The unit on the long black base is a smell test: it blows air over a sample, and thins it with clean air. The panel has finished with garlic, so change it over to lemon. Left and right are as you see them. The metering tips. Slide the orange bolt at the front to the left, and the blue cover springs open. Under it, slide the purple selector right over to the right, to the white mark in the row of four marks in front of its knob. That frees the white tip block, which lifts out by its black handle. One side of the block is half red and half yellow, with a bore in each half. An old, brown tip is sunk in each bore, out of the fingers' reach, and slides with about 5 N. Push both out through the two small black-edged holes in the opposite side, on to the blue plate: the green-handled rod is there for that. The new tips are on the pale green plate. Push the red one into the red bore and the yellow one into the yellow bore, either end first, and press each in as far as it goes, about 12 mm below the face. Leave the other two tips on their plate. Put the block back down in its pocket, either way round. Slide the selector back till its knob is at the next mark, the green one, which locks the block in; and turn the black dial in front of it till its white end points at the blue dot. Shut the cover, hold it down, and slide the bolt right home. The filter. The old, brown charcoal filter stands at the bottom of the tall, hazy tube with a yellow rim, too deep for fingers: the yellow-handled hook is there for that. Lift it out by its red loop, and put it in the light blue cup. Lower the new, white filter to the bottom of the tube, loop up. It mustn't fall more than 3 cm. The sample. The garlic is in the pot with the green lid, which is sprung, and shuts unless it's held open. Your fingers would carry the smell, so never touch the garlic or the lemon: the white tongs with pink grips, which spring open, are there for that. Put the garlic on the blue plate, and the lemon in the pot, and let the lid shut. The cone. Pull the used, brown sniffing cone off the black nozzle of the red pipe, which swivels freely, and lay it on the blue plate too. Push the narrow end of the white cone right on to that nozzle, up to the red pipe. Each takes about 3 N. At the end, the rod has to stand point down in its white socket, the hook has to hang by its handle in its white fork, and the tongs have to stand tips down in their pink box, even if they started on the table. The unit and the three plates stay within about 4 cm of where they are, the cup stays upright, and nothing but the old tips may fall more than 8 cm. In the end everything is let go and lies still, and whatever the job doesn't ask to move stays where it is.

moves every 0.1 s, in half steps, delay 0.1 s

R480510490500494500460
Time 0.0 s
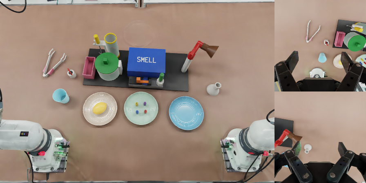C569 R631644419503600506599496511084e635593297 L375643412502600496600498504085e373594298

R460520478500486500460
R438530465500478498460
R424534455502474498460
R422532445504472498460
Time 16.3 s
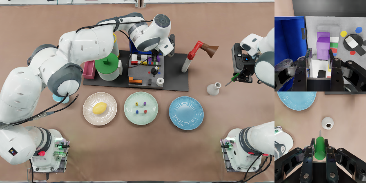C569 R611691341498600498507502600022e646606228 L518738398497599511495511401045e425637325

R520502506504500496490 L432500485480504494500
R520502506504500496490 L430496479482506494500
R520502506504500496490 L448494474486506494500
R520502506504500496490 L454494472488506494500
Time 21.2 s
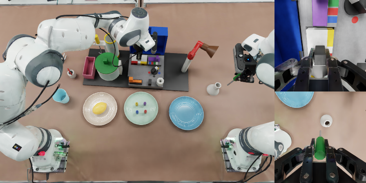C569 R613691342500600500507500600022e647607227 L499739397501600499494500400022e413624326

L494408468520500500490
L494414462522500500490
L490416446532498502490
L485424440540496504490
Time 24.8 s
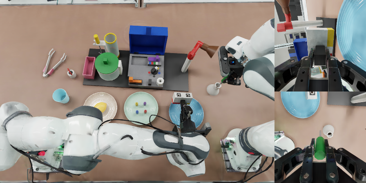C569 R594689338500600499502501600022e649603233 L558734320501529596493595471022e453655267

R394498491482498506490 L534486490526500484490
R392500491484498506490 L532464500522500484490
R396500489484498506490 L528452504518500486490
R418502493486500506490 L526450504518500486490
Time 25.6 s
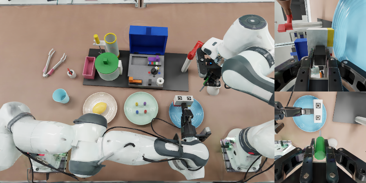C569 R575690334499600492497508600022e644597245 L560736319500525597495597475022e454664265

R460528496492502506490 L520466498516502490490
R468526498492504506490 L520466498516502490490
R474526498492504506490 L520466498516502490490
R478528496492504506490 L520466498516502490490
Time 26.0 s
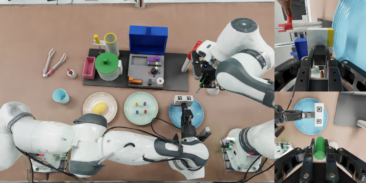C569 R572693334500600491497509600022e643595247 L560736319500525597495597475022e454664265

R480530496494504506490 L520466498516502490490
R480532494494504506490 L520466498516502490490
R482528494494504506490 L520466498516502490490
R484522494494504506490 L518470498516500490490
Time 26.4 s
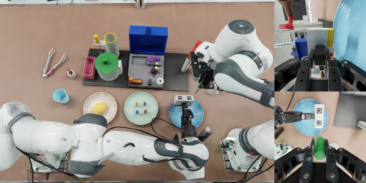C569 R571696334499600491497509600022e643595248 L561734319501522598496598478022e454665264

R484518496494504506490 L514478496512500492490
R484514496494504506490 L512486496508500494490
R484514496494504506490 L508490498504500494490
R484514496494504506490 L508490502
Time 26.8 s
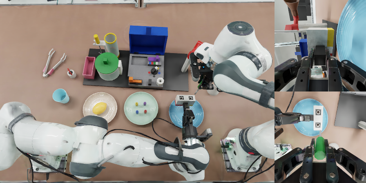C569 R571696334499600491497509600022e643595248 L561733318502519598497598482022e454667263

R484514496494504506490 L506488504
R484514496494504506490 L506488504
R488512498494504504490 L506490502
R492510500 L506490502
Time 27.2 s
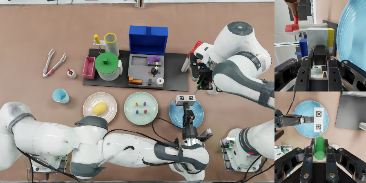C569 R570697333497599489498511599022e642595249 L561733318502518598498598482022e454667263

R496504502 L506490502
L506490502
R498496502 L506490502
R498496502 L504492502
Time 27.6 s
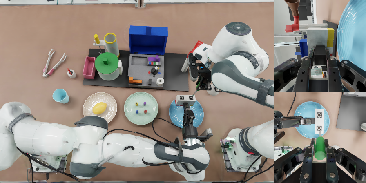C569 R569698333497599488498512599022e642594250 L562732319502518598499598482022e454667263

R498496502 L504496502
R498496502
R498496502
R498496502
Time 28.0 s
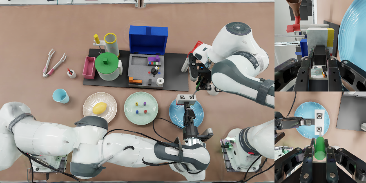C569 R569698333497599488498512599022e642594250 L562732319502518598500598482022e454667263

R498496502
R500496502
R500496502
R500496502
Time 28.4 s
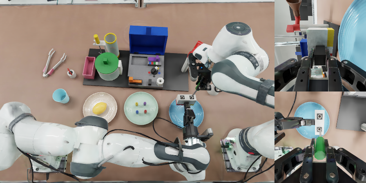C569 R569698333497599488498512599022e642594250 L562732319502518598500598482022e454668263

R500496502
R500496502
R500496502
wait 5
R500506500498500504490
R498514500498500508490
R498520498498500508490
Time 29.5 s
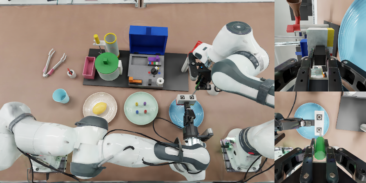C569 R568698333495599487499513599022e642594250 L562732319502517598500598483022e454668263

R500528498498498506490
R502534496
R502538496500496504490
R500546494500494504490
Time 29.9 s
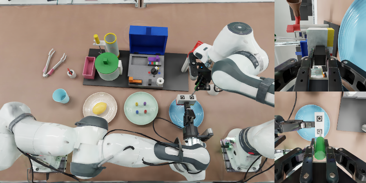C569 R568701333493599486501514599022e641594251 L562732319502517598500598483022e454668263

R500552490502494504490
R500560488502492502490
R500568484502492502490 L500494500
R502574480500492500490 L502488500
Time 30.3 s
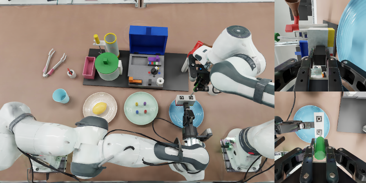C569 R568705333492599487502513599022e641594253 L561735319502518598499598482022e454669263

R504582478500492500490 L506480500
R506586478500492500490 L508470502
R506590478500492500490 L508462504
R508578480500492498490 L512452506
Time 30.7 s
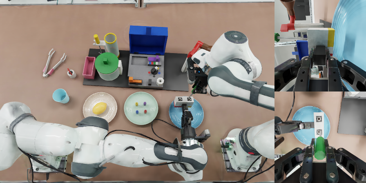C569 R567710332491599488502513599022e640593254 L560740318501520598498598480022e454670263

R510568480500492498490 L514442506506500496490
R510528486498490498490 L514434506508500496490
R512496490498492498490 L514430506508500496490
R512490492498492498490 L516430506508500496490
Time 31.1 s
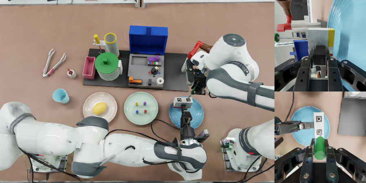C569 R567710332491599487502513599022e640593255 L560740318501521598498598479022e454670263

R512464496498492496490 L516430506508500496490
R514440500500490496490 L516438506506502496490
R516436502502490496490 L514446504506502498490
R516422506504492498490 L512458504
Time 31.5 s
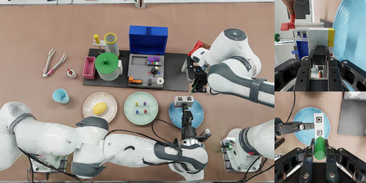C569 R566703333490598485501515599022e641593254 L562734318501518598501598482022e454670263

R520416510504492496490 L504476502
R524432510506494496490 L500490502
R526452506506494496490 L496496500
R526476502506496494490 L496496500
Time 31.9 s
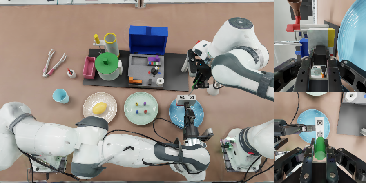C569 R565695334490598485500516599022e641593253 L563732319502517599502598483022e454669263

R510496498506494494490 L496498500
R494504498506496494490 L496498500
R480508496506496494490 L496498500
R470512498506496494490 L496498500
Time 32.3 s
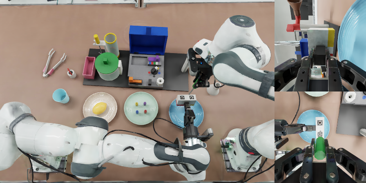C569 R564694333491598485499515599022e641594253 L563732319502517599502598483022e454669263

R466514502504496496490 L496498500
R472514504 L496498500
R474514504 L496498500
R474512504 L496498500
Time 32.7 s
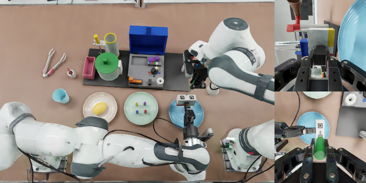C569 R561695333491599486499514599022e640593254 L563732319502517599501599483022e454669263

R474512502 L496498500
R472512500 L496498500
R472512500
R476510500
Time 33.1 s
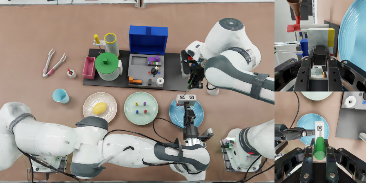C569 R558696334492599486499514599022e639593256 L562732319502517599500599483022e454668263

R480508500
R486506500
R488506500
R490504500 L502504500
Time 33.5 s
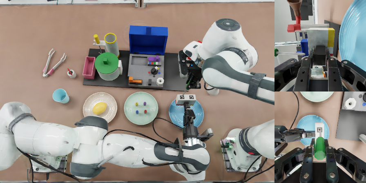C569 R557697334492599485499514599022e638592257 L562731319502517599499599483022e454667263

R492504500 L502504500
R492506498
R492506498
R492506498
R492506498
R492506498
R494506500
R496504500
hold
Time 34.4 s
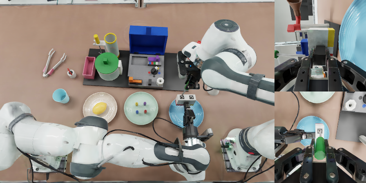C569 R556697333492599486498514599022e638592258 L562731319502517599499599483022e454667263

R502502504
R504500504
R504500504
R504500504
R504500504
R504500504
R504500504
R504500504
R504500504
R504500502
hold
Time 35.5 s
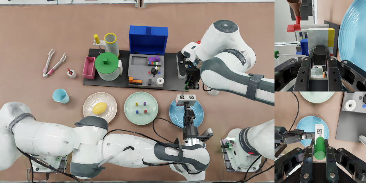C569 R556697333492599486498514599022e638592258 L562732319502517598500599483022e454667263

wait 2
R500506504498500500490
R500510506496500500490
R500510506
R500514508492500500490
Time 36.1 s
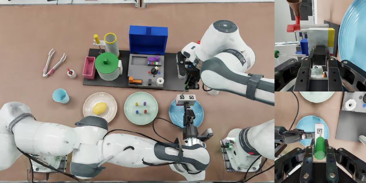C569 R556699333493599486498514599022e637592259 L562732319502517598500598483022e454668263

R500514510492500500490
R500510510492500500490
R500506508494500502490
R500502508
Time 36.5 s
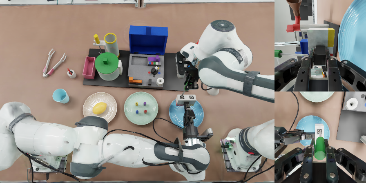C569 R556700334493598483499517599022e636591261 L562732319502517598500598483022e454668263

R502498506
R502496504
R502496504
R502496502
R502498502
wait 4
R502504500
R500512498
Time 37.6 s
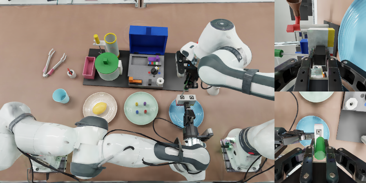C569 R556700335493598483499517599022e636591263 L562732319502517598500598483022e454668263

R500520494
R500526492
R500538490
R500548486
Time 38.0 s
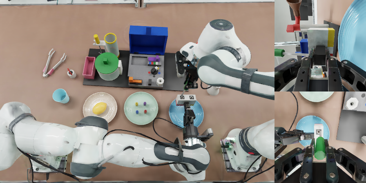C569 R556703335493598482499518598022e635591264 L562733319502518598500598482022e454668263

R500558480 L500496502
R500566476 L502490502
R502572472 L504482502
R502578470 L506472502
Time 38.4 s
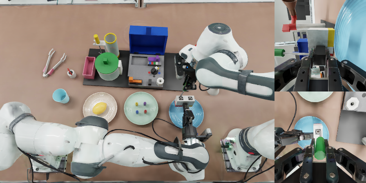C569 R555707335492598483499517599022e634591265 L561737318501521598499598479022e454669263

R504582466 L506464502508502498490
R504586466 L508458504510502498490
R506578466 L510448506512502498490
R508568468 L510440506512502498490
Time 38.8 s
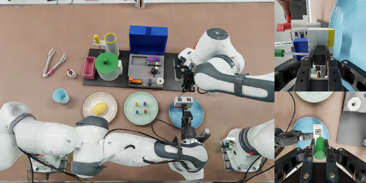C569 R555711334491598484499516599022e633591266 L561740318501523597499597477023e454670264

R508528476 L512434508514502498490
R508494482 L512430508514502498490
R508490484 L512428510514502498490
R508462490 L512430508514502500490
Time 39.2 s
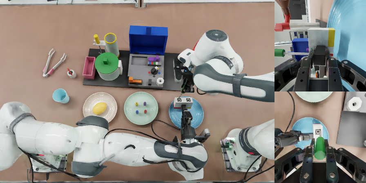C569 R555711335491598484499516599022e633591267 L561740318500524597500597476023e454670264

R510440496 L512436508514504500490
R512434496 L512444506514504502490
R514420502 L510458504512504502490
R516410506 L506474500510504504490
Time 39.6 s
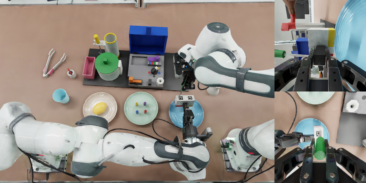C569 R553702336491598481499519598022e634591266 L562733319500520598502598480023e454669264

R518428504 L502488496506504504490
R518448500 L500494496506504504490
R504478508506500496490 L500496496506504504490
R490496518510502494490 L500496496506504504490
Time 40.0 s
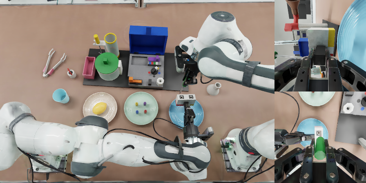C569 R553696338491598481498519598022e635591265 L562732319500520598502598480023e454668263

R470506532512504494490 L500496496506504504490
R450514544514506496490 L500496496506504504490
R438522551514508496490 L476492496506506514490
R431526557514508496490 L452488496506508524490
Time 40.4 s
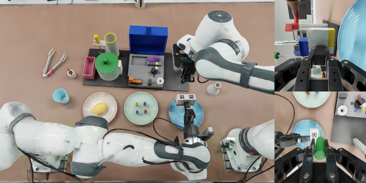C569 R549696342491599488499512599022e632591268 L562732319501519598500598481023e454666263

R429528559514510496490 L424484497504510534490
R429526559512510496490 L404476499504512538490
R429526557512510496490 L392468499502514542490
R429524557512510496490 L386466499500514544490
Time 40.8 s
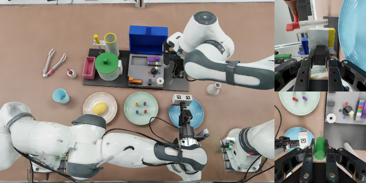C569 R539700351492600495502505600022e627591277 L554731319501516599484597484023e452656263

R434536549512508498490 L382468497500516544490
R440548543510508498490 L382474497498516544490
R456558528508506500490 L384478495496518542490
R470564516504506500490 L384482493496518542490
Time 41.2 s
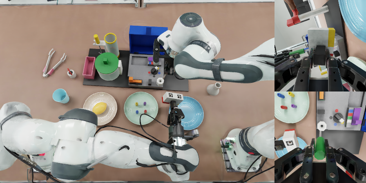C569 R531708358493600501505500600022e621593287 L538726319502515599461591487023e447639264

R482544506 L384484493496518542490
R490522502 L384484493496516542490
R492504498 L384486493494516542490
R494494498 L386488495494516542490
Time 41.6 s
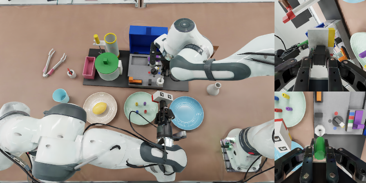C569 R530713359493600500506500600022e619594291 L524723319503514599443582490023e441627265

R494492498 L386488495494516542490
R496494498 L386488495494516540490
R496494496 L386490495494516540490
R496496496 L386492495492516540490
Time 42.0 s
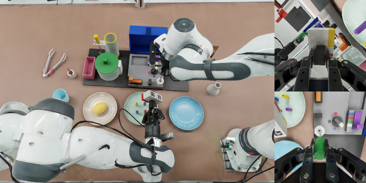C569 R529712359493600501506500600022e619594291 L512722319505515599429570493023e435619265

R500496498 L384492495492514540490
R502496500 L384494497494514538490
R504496500 L384494497494512538490
R504496500 L382496495494512538490
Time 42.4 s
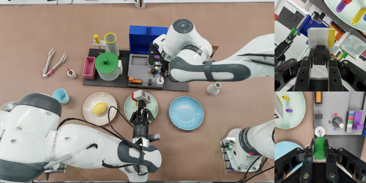C569 R529712359493600501507499600022e618594291 L498722318506516599416555496023e428612266

R504496500 L382498495492512538490
R504496500 L380498495492512538490
R504496500 L378496495492510538490
R502496500 L378494495494510538490
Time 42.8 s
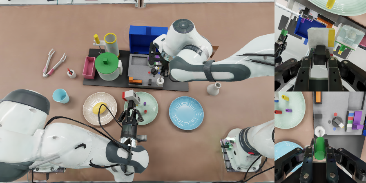C569 R529712359493600501507499600022e618594291 L484722318508518598407536501022e421606267

R502496498 L376494495494508538490
R502496498 L378496493494506536490
R502498498 L400496495492504526490
R504498500 L408496495492502524490
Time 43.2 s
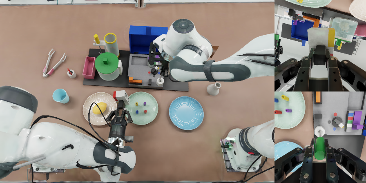C569 R529712359493600501507499600022e618594291 L472722318509518598402521506022e416603267

R504498500 L414494495492500522490
R504498498 L416494495492500520490
R504498498 L424496495492500516490
R502498498 L430496497492500514490
